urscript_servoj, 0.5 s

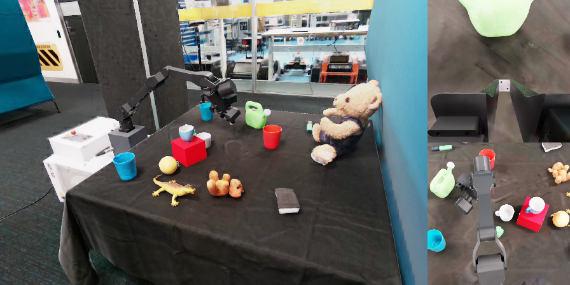R joints 6 144 133 -57 -23 -46, 559 122 67, 30 42 -86, 83 -56 2, 12. Camera 1005 -913 536, -42 79 -46, 90 44 -7
servoj([0.0976, 2.5065, 2.3168, -0.9984, -0.4012, -0.8044])
rq_move(219)

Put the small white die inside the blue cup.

servoj([-0.0121, 2.4030, 2.2667, -1.0312, -0.3001, -0.5841])
rq_move(255)
